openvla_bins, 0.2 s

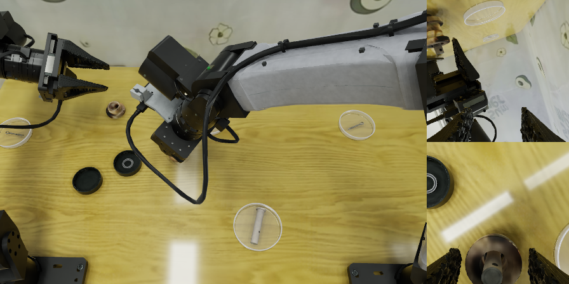R -73 -4 608, -36 28 89, 55 -71 45, 53. L -199 -116 575, 95 12 30, 5 -97 23, 40. Camera 564, 0 -54 -84

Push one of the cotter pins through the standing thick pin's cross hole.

128 123 122 128 128 128 145 128 131 128 134 125 136 108
